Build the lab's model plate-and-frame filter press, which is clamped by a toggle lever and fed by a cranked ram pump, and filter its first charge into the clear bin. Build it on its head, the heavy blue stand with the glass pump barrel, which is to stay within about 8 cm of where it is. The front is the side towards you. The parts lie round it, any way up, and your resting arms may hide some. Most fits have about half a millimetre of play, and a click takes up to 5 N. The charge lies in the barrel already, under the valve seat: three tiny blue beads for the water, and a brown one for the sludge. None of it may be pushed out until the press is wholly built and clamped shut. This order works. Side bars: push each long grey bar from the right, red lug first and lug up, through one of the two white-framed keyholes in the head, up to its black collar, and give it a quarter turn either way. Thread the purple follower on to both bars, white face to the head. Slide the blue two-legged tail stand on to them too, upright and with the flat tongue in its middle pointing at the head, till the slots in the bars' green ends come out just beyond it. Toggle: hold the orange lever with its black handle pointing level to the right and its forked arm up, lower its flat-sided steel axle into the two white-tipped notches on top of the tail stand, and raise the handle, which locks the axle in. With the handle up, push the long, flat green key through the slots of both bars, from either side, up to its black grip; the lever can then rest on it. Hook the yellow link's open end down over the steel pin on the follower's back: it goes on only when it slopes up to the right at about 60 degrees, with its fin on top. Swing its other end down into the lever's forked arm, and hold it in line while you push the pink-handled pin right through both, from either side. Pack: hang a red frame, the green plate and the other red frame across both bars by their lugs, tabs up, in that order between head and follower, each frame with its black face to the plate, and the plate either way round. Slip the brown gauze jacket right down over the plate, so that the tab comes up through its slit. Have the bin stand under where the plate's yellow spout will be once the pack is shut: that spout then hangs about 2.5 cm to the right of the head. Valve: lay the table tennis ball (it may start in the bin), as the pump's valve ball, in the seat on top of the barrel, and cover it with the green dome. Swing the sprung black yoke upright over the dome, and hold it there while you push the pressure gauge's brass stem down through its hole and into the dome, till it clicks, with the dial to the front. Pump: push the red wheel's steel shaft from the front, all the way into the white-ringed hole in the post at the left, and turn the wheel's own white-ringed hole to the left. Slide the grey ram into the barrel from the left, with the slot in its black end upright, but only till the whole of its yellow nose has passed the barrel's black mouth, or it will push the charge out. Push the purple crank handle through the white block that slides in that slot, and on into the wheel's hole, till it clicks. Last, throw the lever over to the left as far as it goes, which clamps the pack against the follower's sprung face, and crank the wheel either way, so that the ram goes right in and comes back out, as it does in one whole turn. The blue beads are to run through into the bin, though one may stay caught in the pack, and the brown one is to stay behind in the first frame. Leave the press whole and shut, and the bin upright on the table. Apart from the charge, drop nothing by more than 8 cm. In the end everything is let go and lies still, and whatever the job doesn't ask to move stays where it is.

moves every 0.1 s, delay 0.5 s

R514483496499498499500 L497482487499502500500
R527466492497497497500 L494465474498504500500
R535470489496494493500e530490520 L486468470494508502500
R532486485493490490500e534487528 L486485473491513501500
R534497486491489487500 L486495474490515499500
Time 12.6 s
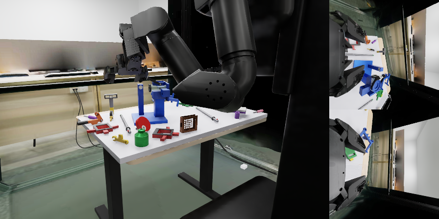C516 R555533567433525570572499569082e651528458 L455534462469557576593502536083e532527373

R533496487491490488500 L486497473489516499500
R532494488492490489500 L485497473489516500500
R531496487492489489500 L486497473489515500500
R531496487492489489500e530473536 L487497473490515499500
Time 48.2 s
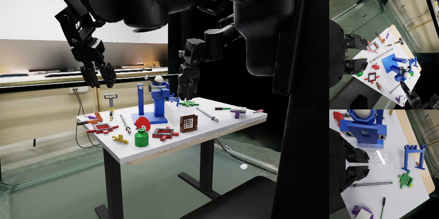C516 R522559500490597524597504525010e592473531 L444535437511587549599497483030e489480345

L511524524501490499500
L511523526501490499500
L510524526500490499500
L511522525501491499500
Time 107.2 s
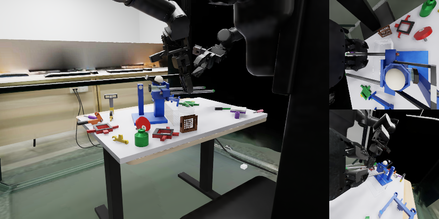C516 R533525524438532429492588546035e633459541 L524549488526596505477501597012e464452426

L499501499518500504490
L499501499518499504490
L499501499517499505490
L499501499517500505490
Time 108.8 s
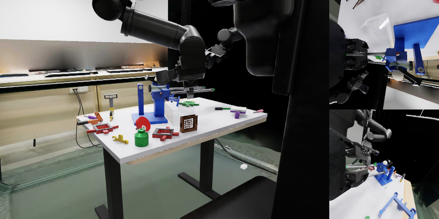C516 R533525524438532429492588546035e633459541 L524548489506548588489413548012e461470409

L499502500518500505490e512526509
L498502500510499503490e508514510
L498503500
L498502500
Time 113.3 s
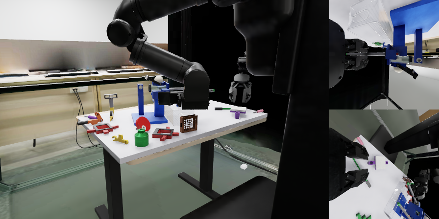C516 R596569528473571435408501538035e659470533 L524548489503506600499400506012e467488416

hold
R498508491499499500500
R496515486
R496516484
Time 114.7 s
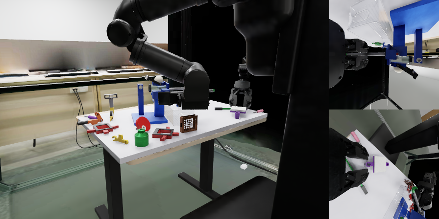C516 R594577521474571435407500537035e656473534 L524548489503506600499400506012e467488416

R500503498500499500464
R500502499500499500464
R500501500500500500473
R501502501500501499480
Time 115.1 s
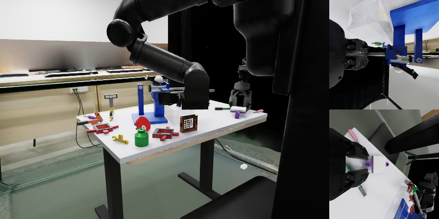C516 R593579520474571435407500537035e656473534 L524548489503506600499400506012e467488416

R501502501500501499480
R501502501500500499480
R501502501
R501502501
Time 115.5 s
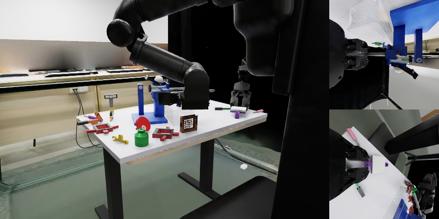C516 R593579518474571434407499536021e655474534 L524548489503506600499400506012e467488416

R502502501
R502502501
R502502501
R502502501
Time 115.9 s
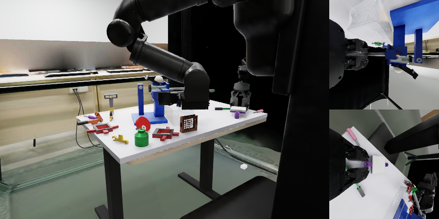C516 R593579519474571434407500536021e655474534 L524548489503506600499400506012e467488416

R502502501
R501502501
R501502501
R502502501
R502502501
R501502501
R501502501
R499485502500502499490 L507483499495498494522
R496469503500503497490 L515465497491496489522
R483453506498507495490 L517455509491496485518
R470446508497510492490 L517451524494498482507e492474506
R466446510497512490490 L513457530493499483500e491467509
R465448510497512490490 L516455533494501483500
R465452511498513490490 L518455535495503483500
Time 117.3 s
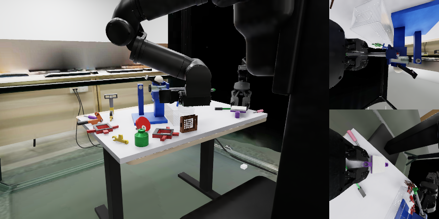C516 R594577519475571434407503538021e657472534 L524547488500514599496401514020e467486415

R466455512498513489490 L518455537495505483500
R470461510498511490490 L512464538497506486500
R473467509498509492490 L505473539499505489500
R477472508498508493490 L501483537498504491500
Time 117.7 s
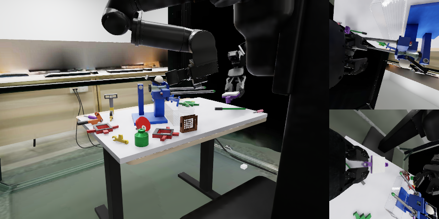C516 R584558522475572435416518552021e661462533 L530531496501527596472407526032e463477415

R476472509498509492490 L502488522499503495500e500487504
R474471511498510491490 L501493508
R477474510499508493490 L504498499
R478477510499509494490 L504500499
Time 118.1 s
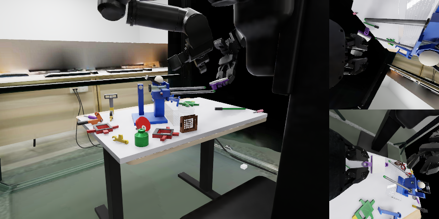C516 R572543526474573437432532565021e657454535 L536518509514533593455418536032e461466414

R479481510499509493490 L503500499
R479482509499508494490 L503499499
R485487507500505496490 L503499499
R488490507500505497490 L503499499
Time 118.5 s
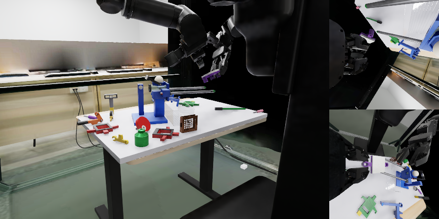C516 R564533529476574437446544572021e648449538 L535515517518533593452421538032e461461414

R487492505499505497490 L504500499
R487492505499504497490 L504500499
R490493504500503498490 L503500499
R492494503500503498490 L503500499
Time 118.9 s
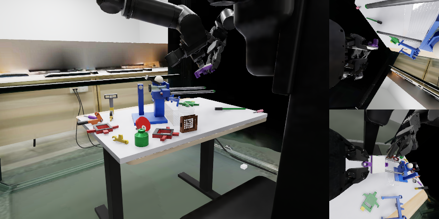C516 R557527532476575438459550576021e640444539 L536515517518533593452421538032e461461414

R492494503500503499490 L503500499
R492494503500502499490 L502500499e500495503
R492494503499502499490 Le500494503
R492494502499502499490
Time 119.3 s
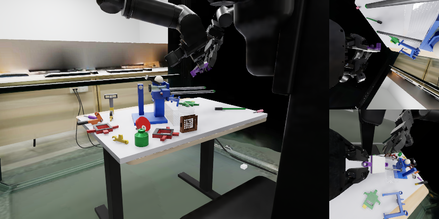C516 R553525533476575439467553578021e634442540 L536514517518533593452421538032e461461414

R495495501
R497497500
R498497500
R498497499
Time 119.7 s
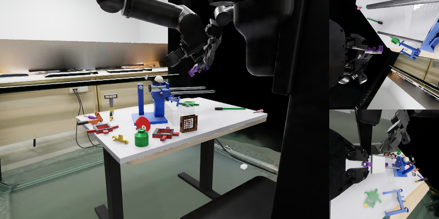C516 R550524534476576439471554579021e631442540 L536515517519533592451421538032e461461415

R498497499
R498497499
R498497499
R498497499
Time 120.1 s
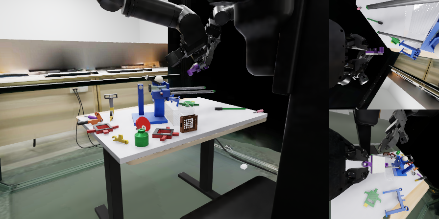C516 R549523535476576439473555579021e629441540 L536514517519533592452421538032e461460415

R498497499
R499498500
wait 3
L503505510
L505509518
L505510519499500499500
L504508515
L504506512
L504504510
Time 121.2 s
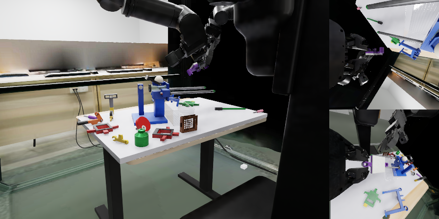C516 R549523535476576439473555579021e629441540 L536515517519533592452421538032e461460416

L503503508
L503502507
L503503505
L503502505
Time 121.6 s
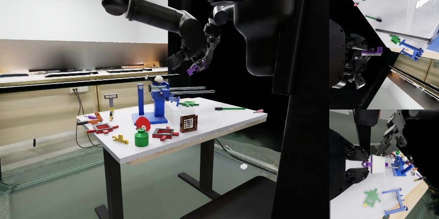C516 R549523535476576439473555579021e629441540 L538518524519534592451422539032e463462422

L502502505
L502501506
L502501504
L502501502500500499468
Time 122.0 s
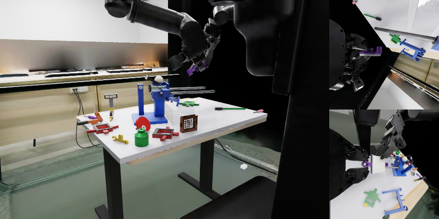C516 R549523535476576439473555579021e629441540 L539519528519534592451422539032e464463426

L501500500500501499468
L500500500500500499476
L500499500500500500488
L500499500500500500488
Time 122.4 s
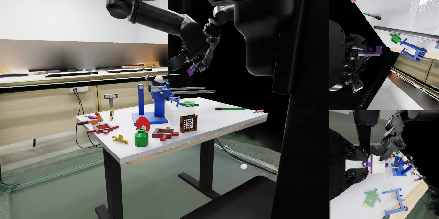C516 R549523535476576439473555579021e629441540 L539520529519534592451422539032e464463427

L500499500500500500488
hold
hold
hold
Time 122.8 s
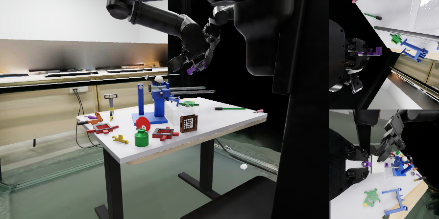C516 R549522535476576439473555579021e629441540 L539521529520534592451422539013e464464427

hold
R500500500500500500514
R500500500500500500513
R500500500500500500511
R500500500500500500505
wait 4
